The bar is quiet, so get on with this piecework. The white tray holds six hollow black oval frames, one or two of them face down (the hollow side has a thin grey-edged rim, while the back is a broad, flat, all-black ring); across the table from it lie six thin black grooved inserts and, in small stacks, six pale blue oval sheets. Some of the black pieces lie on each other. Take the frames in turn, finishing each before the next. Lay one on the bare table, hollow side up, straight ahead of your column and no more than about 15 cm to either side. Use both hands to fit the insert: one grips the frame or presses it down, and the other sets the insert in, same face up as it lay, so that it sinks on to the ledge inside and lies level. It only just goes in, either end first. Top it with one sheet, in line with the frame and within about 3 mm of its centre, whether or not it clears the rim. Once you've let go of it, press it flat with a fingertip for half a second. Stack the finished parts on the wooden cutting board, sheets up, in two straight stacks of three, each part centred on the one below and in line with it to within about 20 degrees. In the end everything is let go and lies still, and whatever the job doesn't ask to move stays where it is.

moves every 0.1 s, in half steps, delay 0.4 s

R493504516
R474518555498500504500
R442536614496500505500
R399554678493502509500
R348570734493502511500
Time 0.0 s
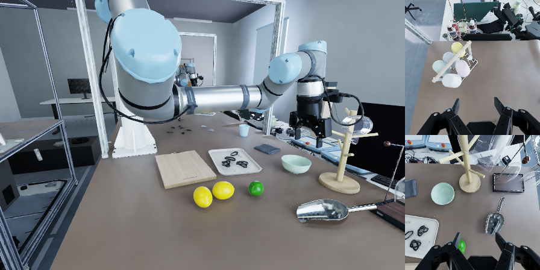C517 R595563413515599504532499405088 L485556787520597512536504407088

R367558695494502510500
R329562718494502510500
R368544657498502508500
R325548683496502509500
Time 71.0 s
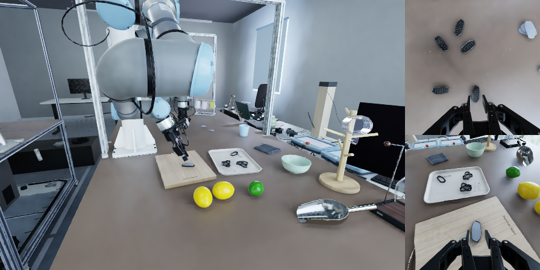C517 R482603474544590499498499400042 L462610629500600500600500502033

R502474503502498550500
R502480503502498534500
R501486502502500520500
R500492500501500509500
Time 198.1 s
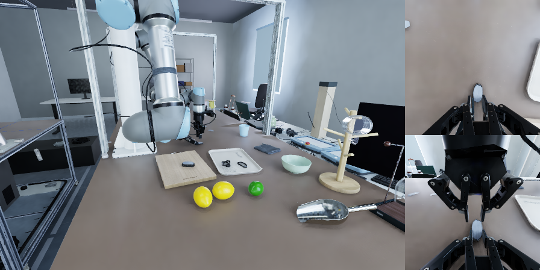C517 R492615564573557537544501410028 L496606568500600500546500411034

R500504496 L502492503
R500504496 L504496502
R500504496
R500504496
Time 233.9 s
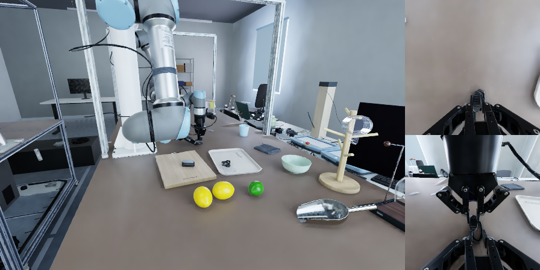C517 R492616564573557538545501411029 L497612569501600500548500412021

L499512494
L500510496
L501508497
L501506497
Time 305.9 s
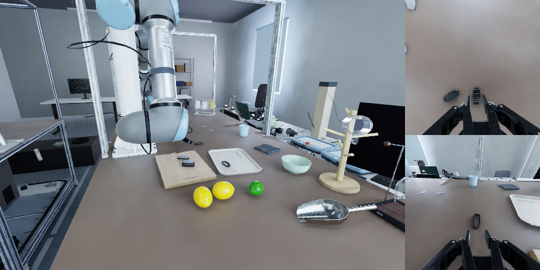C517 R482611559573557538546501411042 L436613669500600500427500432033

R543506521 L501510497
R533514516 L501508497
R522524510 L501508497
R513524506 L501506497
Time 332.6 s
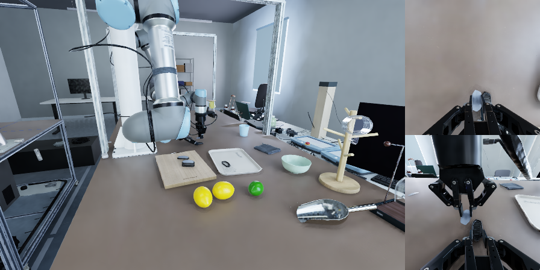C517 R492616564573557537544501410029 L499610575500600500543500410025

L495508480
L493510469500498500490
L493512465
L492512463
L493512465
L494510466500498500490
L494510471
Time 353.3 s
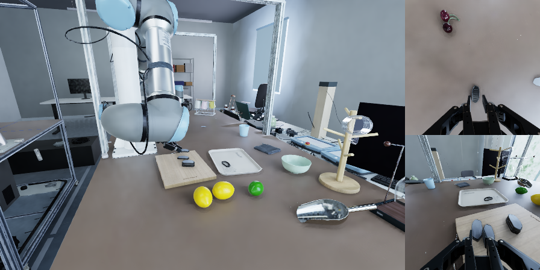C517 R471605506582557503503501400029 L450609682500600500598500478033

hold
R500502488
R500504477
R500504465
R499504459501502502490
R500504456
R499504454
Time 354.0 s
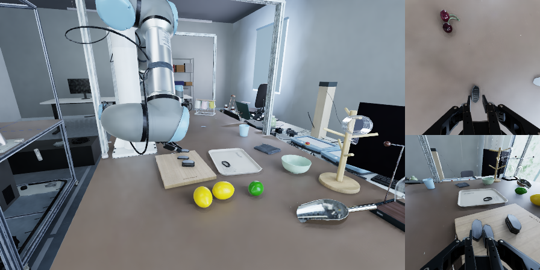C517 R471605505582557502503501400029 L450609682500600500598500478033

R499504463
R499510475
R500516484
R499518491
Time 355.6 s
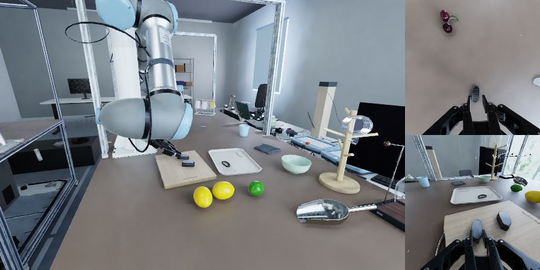C517 R471609496582558502501501400032 L450609682500600500598500478033

R503480501499500531500
R503482501500498547500
R503484501499498557500
R501484502499498561500
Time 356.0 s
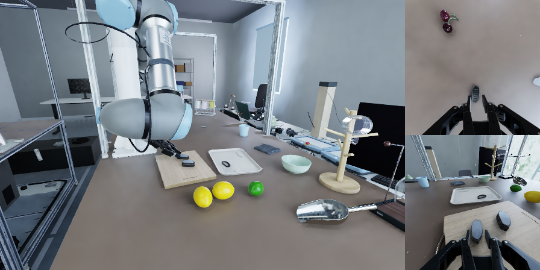C517 R471608496582558501501501400042 L450609682500600500598500478033

R499484503501498564500
R499484503501498564500
R499484503501498564500
R499482503501498564500
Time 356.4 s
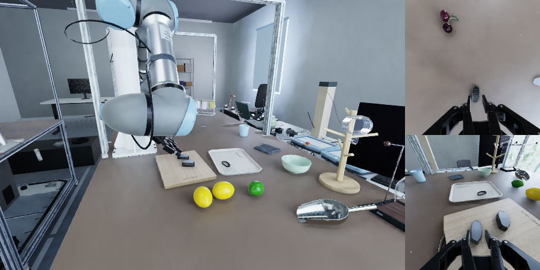C517 R472607496571570500500500400042 L450609682500600500598500478033

R499482503501498564500
R499482503502498566500
R499482503502498566500
R499480503502498566500
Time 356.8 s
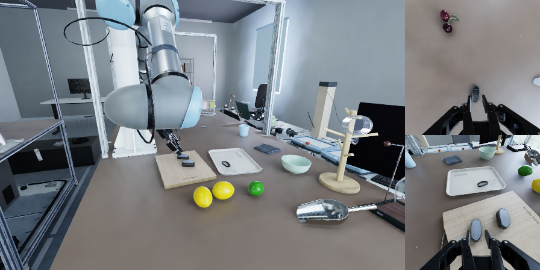C517 R472605496547588500500500400042 L450609682500600500598500478033

R499480503501498564500
R499486503501498548500
R499488503502498534500
R499492503502498520500
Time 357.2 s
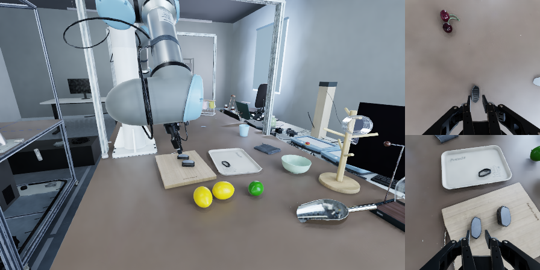C517 R472604496521598500500500400042 L450609682500600500598500478033

R499496503502498511500
R500498500
hold
hold
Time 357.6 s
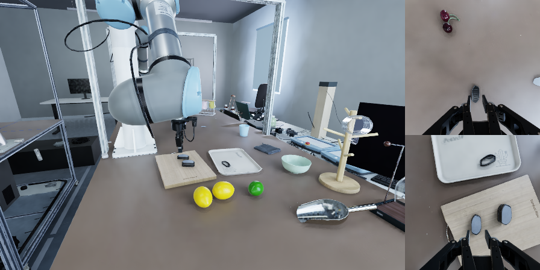C517 R472602496502600500501500400042 L450609682500600500598500478033

hold
hold
hold
hold
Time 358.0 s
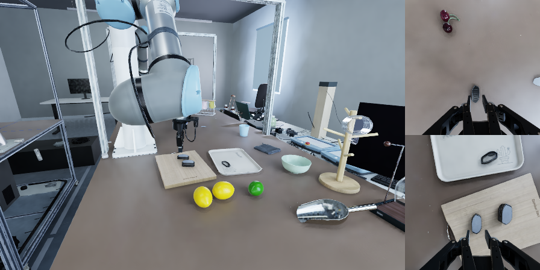C517 R472602496499600500501500400042 L450609682500600500598500478033

hold
hold
hold
hold
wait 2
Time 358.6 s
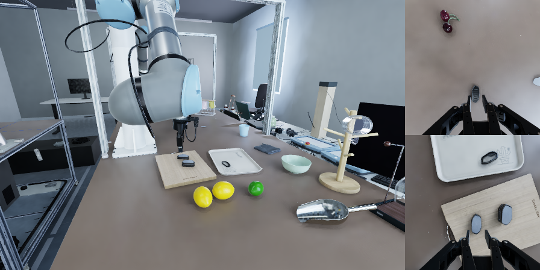C517 R472602496500600501501501400042 L450609682500600500598500478033

R513502502500506500500
R547512500499524498500
R596524497497550499500
R654534490496580498500
R708536482496606498500
R748532472499624498500
R704522475499600498500
R713510467502604499500
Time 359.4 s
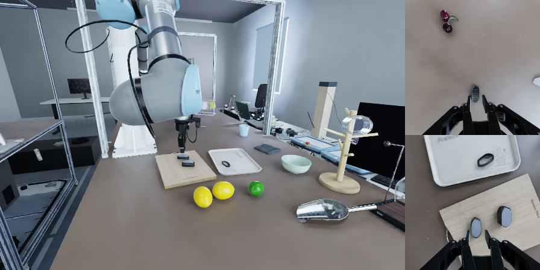C517 R479604496500600500489500401042 L450609682500600500598500478033

R709500460503602501500
R701492458504598500500
R666488462504580500500
R616490473504556500500
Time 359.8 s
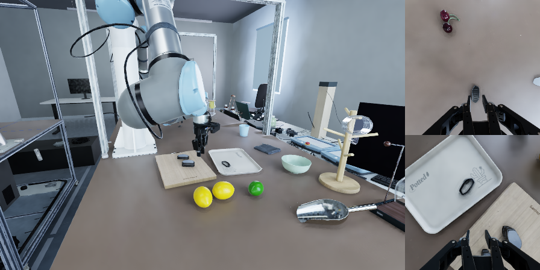C517 R502607493501600498450499414042 L450609682500600500598500478033

R570492482503534501500
R539496491502518499500
R520498495500508500500
R511498498
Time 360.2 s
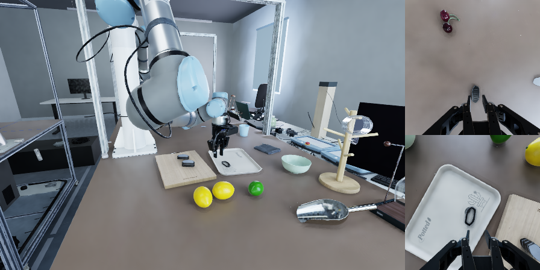C517 R525607489500600499421500439042 L450609682500600500598500478033

R506498499
hold
hold
hold
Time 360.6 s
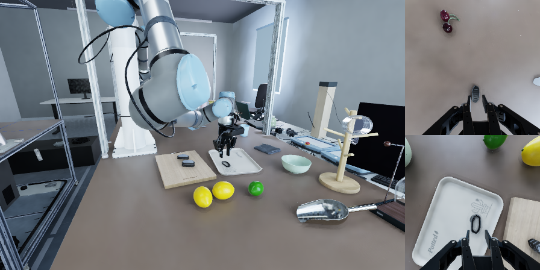C517 R531606487500600500415500448042 L450609682500600500598500478033

hold
hold
R498512501
R497524502
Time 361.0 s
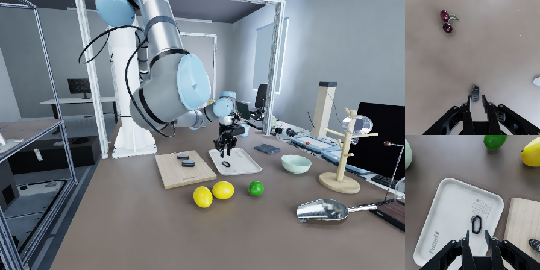C517 R532606487500600500414500448042 L450609682500600500598500478033

R497536502
R495544503
R495548503
R495548503
R497542502
R497534502
R498524501
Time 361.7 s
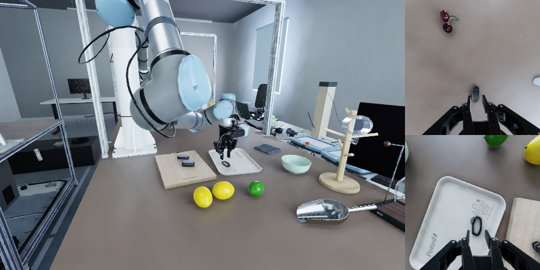C517 R532610487500600500414500448042 L450609682500600500598500478033

R498516501
R498510501
R498506501
R498504501500500500460
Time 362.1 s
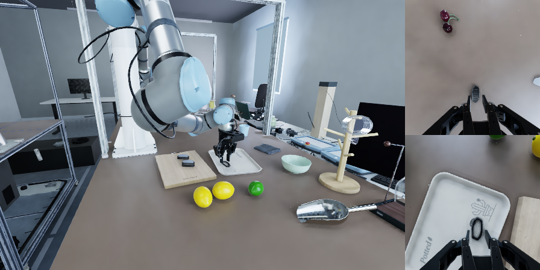C517 R531615487500600500414500448042 L450609682500600500598500478033

R498502501500500500460
R498502501500500500460
hold
R498500501500500500470
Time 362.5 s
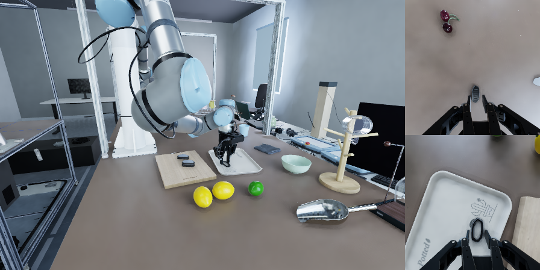C517 R531616487500600500414500448042 L450609682500600500598500478033

R500500500500500500470
R500490500500500500470
R500482500
R498470504
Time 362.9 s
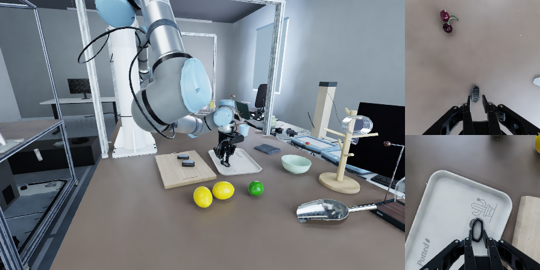C517 R531616487500600500414500448031 L450609682500600500598500478033

R497460507
R497454507
R498450508
R498450508
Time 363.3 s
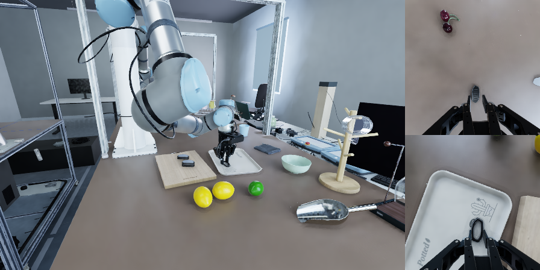C517 R531616487500600500414500448031 L450609682500600500598500478033

R498448508
R497454507
R497454507
R497452507
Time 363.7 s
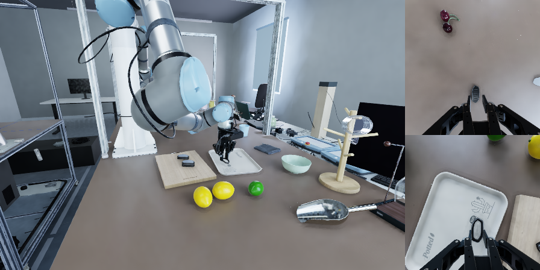C517 R530610488500600500414500448031 L450609682500600500598500478033

R496450509
R496450509
R496448509
R496448509
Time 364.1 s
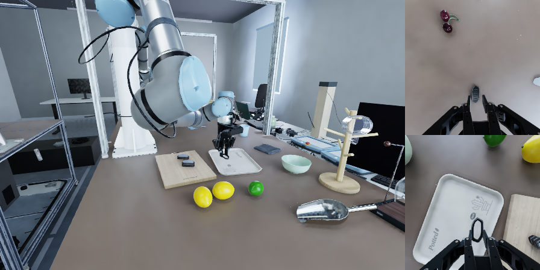C517 R530606489500600500414500448031 L450609682500600500598500478033

R496452509
R498464508
R499476505
R501484502
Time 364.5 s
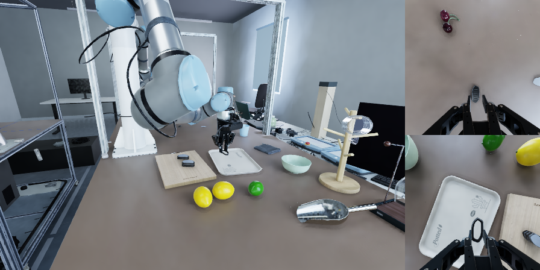C517 R529600490500600500414500448031 L450609682500600500598500478033

R501490502
R503492501
R503494501
hold
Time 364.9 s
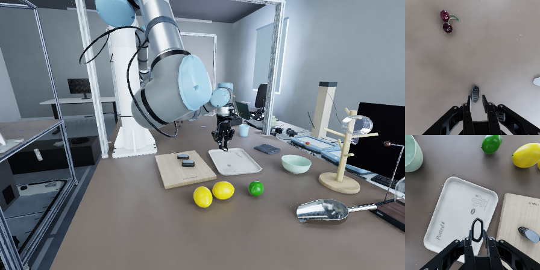C517 R529596491500600500414500448031 L450609682500600500598500478033

hold
hold
hold
hold
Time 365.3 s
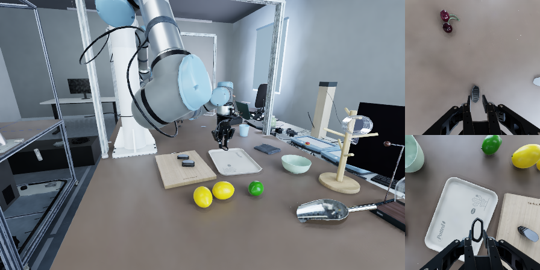C517 R529595491500600500414500448031 L450609682500600500598500478033

R498504504500496500490
R496510516500488500490
R491518536500476500490
R485528560500462500490
R477536586498446501490
R469542612498430501490
R458548634497418499490
